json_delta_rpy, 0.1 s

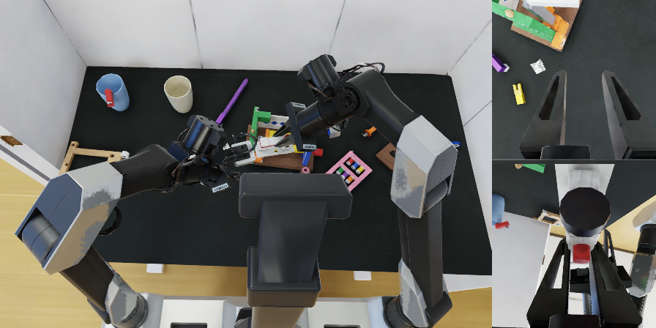R 334 -22 248, -2 61 -79, -97 -21 -13, 18. L 289 80 199, 35 -48 -81, -93 -29 -23, 33. Camera -30 40 968, 39 1 -92, 1 -100 -1

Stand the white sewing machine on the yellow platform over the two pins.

{"right": {"position": {"x": 15.4, "y": -6.6, "z": -11.4}, "rotation": {"roll": -0.6, "pitch": 0.8, "yaw": -3.3}, "grip": 0.00}, "left": {"grip": 0.36}}
